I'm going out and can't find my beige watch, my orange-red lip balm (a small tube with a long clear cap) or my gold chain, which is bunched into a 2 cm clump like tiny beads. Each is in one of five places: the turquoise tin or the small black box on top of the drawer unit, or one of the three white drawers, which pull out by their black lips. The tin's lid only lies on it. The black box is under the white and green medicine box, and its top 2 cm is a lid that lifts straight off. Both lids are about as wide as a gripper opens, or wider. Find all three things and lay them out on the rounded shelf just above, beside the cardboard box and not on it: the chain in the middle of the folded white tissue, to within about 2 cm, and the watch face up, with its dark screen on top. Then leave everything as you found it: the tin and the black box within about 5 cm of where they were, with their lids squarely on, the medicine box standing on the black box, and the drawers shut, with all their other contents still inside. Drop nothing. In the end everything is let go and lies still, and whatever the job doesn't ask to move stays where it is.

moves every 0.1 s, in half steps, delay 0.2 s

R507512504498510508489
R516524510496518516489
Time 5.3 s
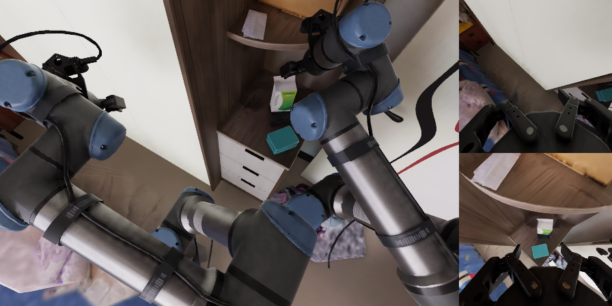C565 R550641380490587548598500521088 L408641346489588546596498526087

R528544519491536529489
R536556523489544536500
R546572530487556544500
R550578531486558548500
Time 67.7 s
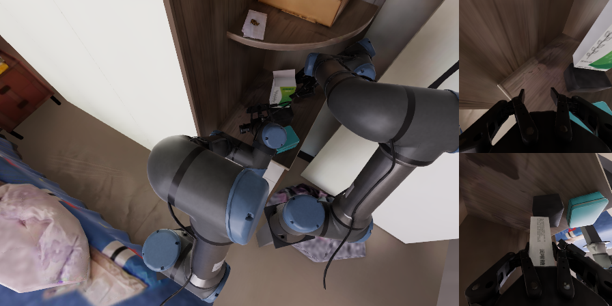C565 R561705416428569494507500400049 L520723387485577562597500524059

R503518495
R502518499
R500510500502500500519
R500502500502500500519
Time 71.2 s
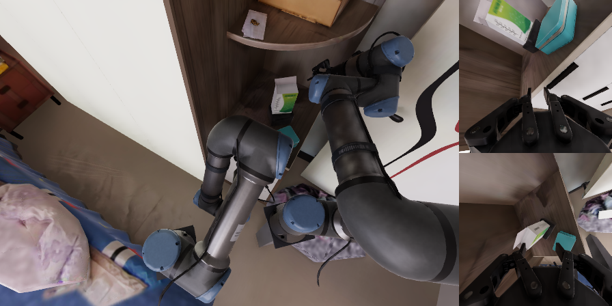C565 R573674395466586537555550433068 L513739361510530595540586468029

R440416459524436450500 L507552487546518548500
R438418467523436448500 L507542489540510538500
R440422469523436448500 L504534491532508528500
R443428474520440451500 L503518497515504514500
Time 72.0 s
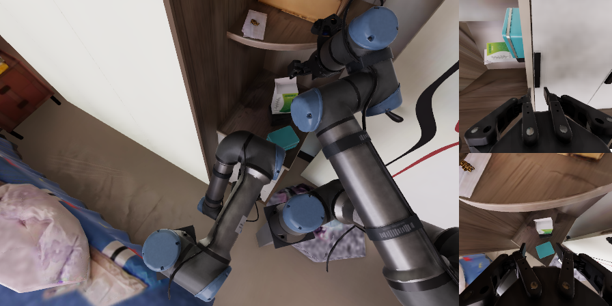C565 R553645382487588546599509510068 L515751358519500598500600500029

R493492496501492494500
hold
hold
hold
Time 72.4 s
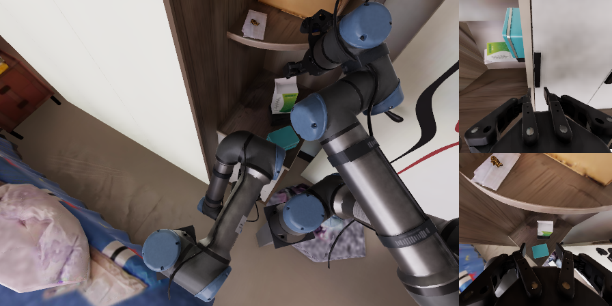C565 R550641380490587548598500521068 L515751358519500598500600500029

hold
L508502516
L517504533
L523502542
L520500538
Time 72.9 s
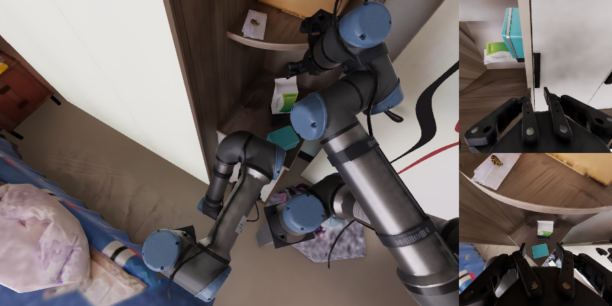C565 R550641380490587548598499521068 L516751359519500598500600500029

L514500528
L509500521
L503500511500500500470
L502498507500500500470
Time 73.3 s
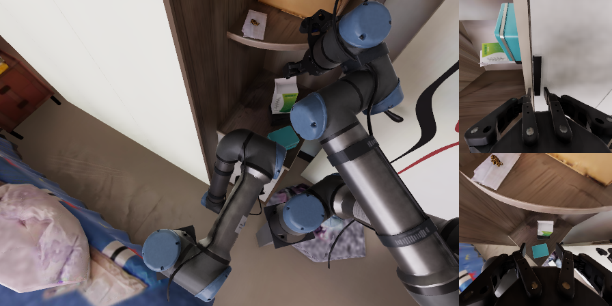C565 R550641380490587548598499521068 L519752365519500598500600500029

L501498502500500500471
L501500502500500500485
L500500502500500500485
L500500502500500500485
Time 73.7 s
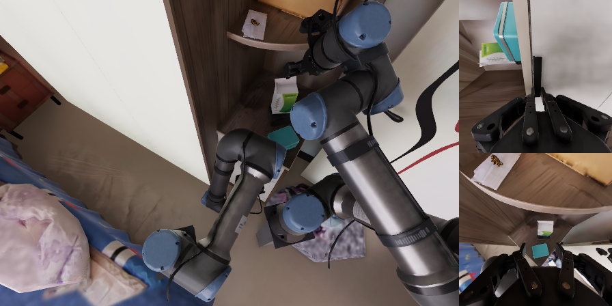C565 R550641380490587548598499521068 L519752366519500598500600500015

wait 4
L491500487
L482500471
L469500449
L464500438
L459500431
L457500430
L465500442500500500515
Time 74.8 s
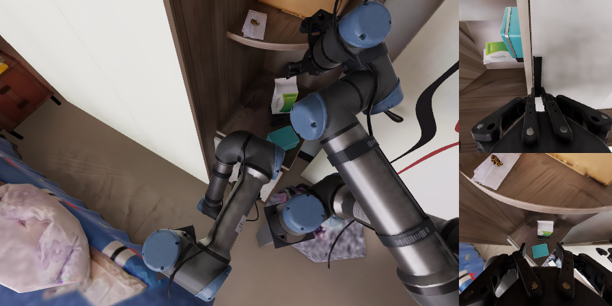C565 R550641380490587548598499521068 L514752357519500598500600500015

L470500452500500500515
L484500473500500500515
L493500488500500500508
hold
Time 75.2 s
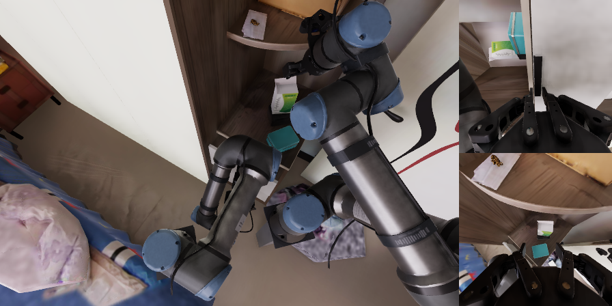C565 R550641380490587548598499521068 L508751347519500598500600500026

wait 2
L499482496499502496500
L498462491498504491500
L499436496494506484500
L504424501493506478500
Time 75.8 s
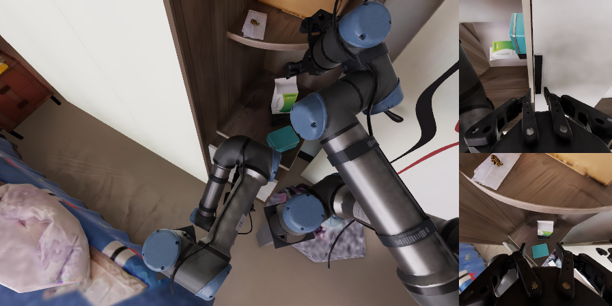C565 R550641380490587548598499521068 L507750346520500598502600500030

L515426522481500475500
L527438535471496475500
L528458540455492483500
L523474532449492490500
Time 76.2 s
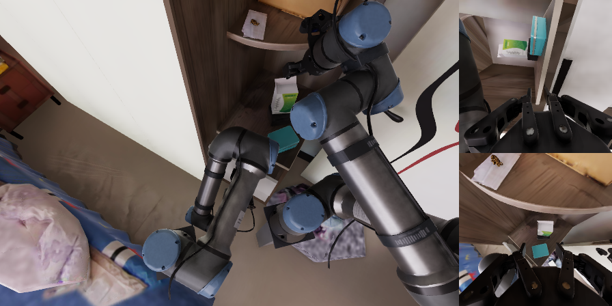C565 R550641380490587548598499521068 L509738347522505597515599491030

L515490522450492496500
L512494517457494498500
L511500513459494498500
L511500515458494496500
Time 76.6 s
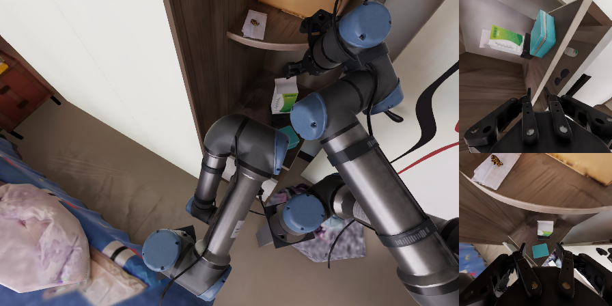C565 R550641380490587548598499521068 L513733353518533593522590463030

L509502514456492496500
L507504512456492496500
L508506510458490496500
L510506511460490496500
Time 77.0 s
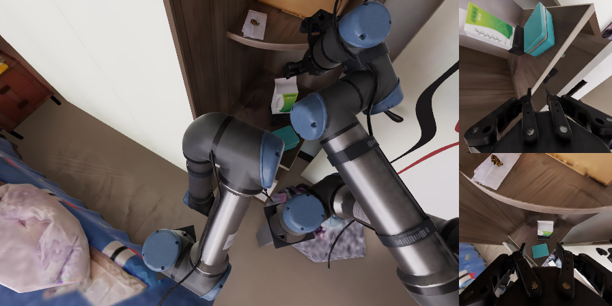C565 R550641380490587548598499521068 L515734355515557581526577441030

L509510513456488496500
L510512511451488497500
L508516510450486496500
L508518510450488496500
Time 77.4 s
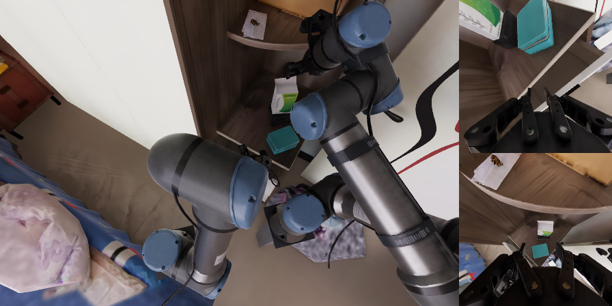C565 R550641380490587548598499521068 L516736357512574566530560426030

L508526510445484497500
L508530510439482498500
L508538508438480500500
L506542508443482499500
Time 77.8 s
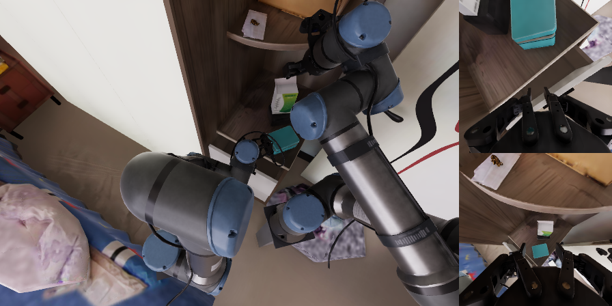C565 R550641380490587548598499521068 L518740358510592539538533414030

L503556503463488499500
L500562498482494500500
L493548486
L486526480
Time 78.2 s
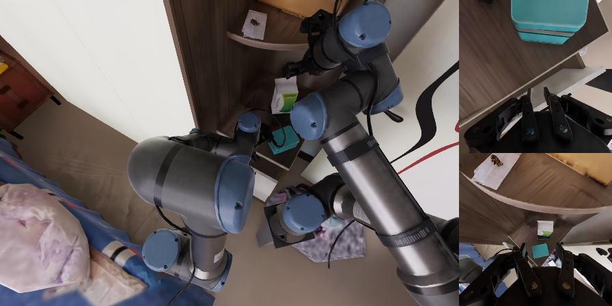C565 R550641380490587548598499521068 L519748359508600505548501413030

L477508466
L471502456
L460498435
L453500423
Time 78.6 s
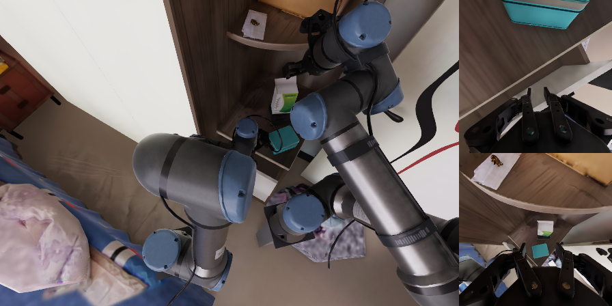C565 R550641380490587548598499521068 L517753355507600504549500413030

L447500413
L448500416
L447500413
L447500413
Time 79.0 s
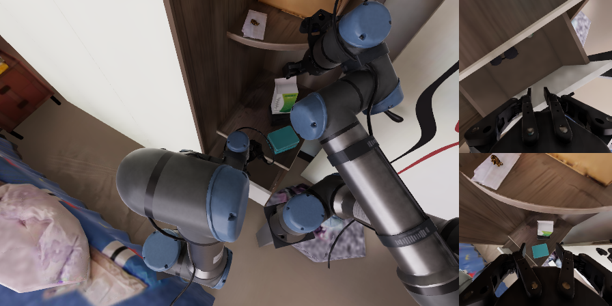C565 R550641380490587548598499521068 L508753341507600504549500413030

L454500425
L462500437
L481500469
L489500485
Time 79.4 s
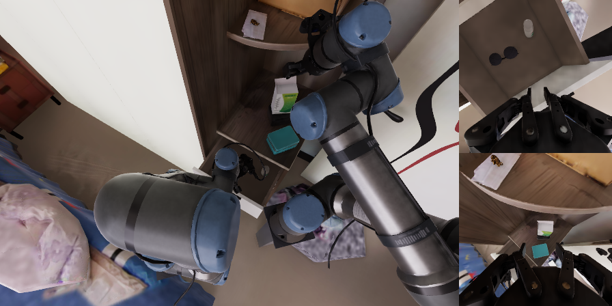C565 R550641380490587548598499521068 L499753326507600504549500413030

hold
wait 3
L503478503
L504456507
L502442500500496500500
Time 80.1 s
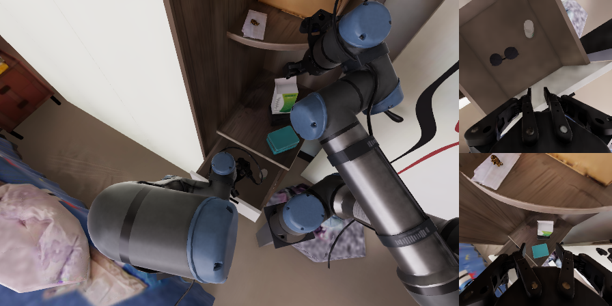C565 R550641380490587548598499521068 L497753323507600504549500413030

L494448490500492500500
L476464461499484504500
L462478444499478506500
L451504422495478511500
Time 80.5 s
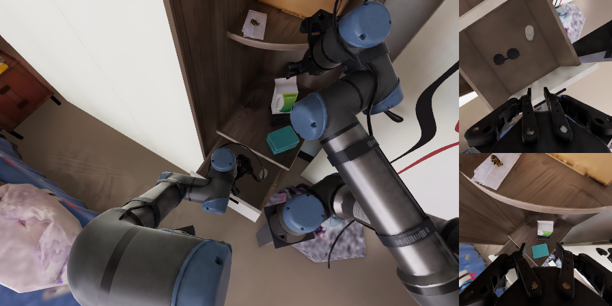C565 R550641380490587548598499521068 L497744322507600504552500414030

L451518420493480511500
L465536442492488508500
L481544467495492505500
L497548497
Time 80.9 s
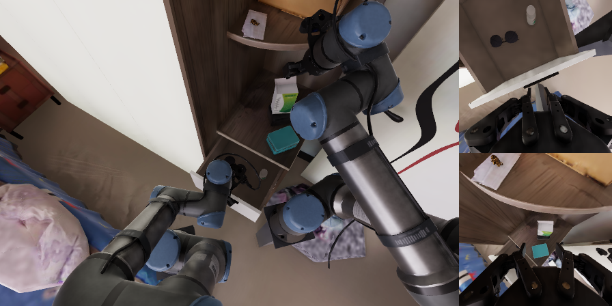C565 R550641380490587548598499521068 L490744311501600502561501421030

L505546505
L514528520500498498500
L519514525503496497500
L531500553512488486500
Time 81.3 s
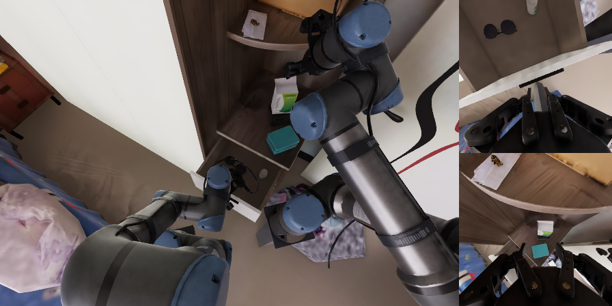C565 R550641380490587548598499521068 L488753308499600500564500423030

L543500570520482478500
L556500594527476472500
L561502599529476472500
L563502604529476474500
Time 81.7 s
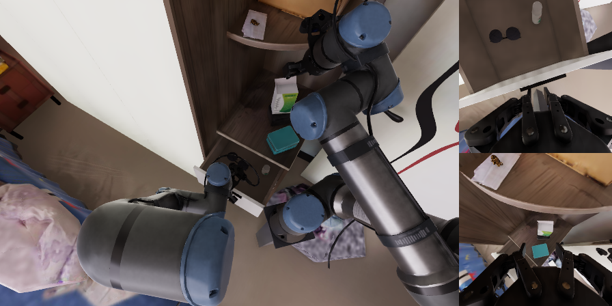C565 R550641380490587548598499521068 L494753318508599508570500428030

L563502606528478476500
L563502606528480478500
L563502606527482480500
L560500601527484482500
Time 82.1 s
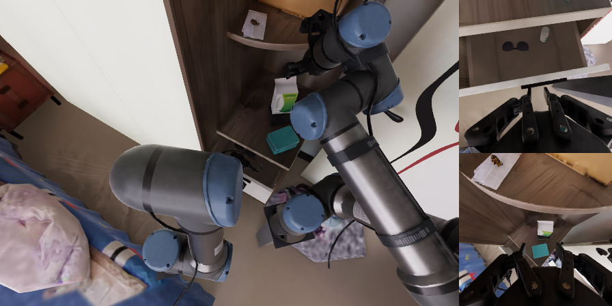C565 R550641380490587548598499521068 L504754334520595526579500438030

L559500596527486484500
L546502575520490486500
L535502558514494491500
L521502534507496496500
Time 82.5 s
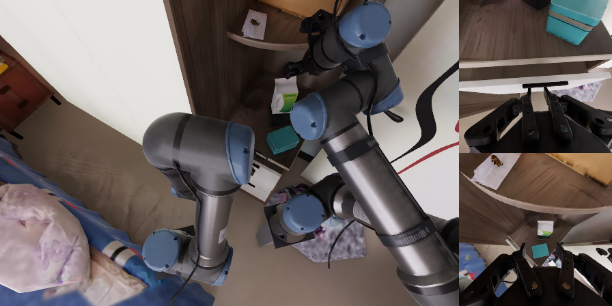C565 R550641380490587548598499521068 L516754355528585546585500447030

L516500527
L509500514
L507500512
L503500505
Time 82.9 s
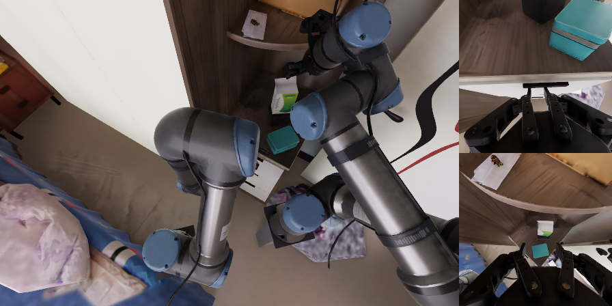C565 R550641380490587548598499521068 L520754361529581550586500450030

hold
hold
hold
L493504486501502502500
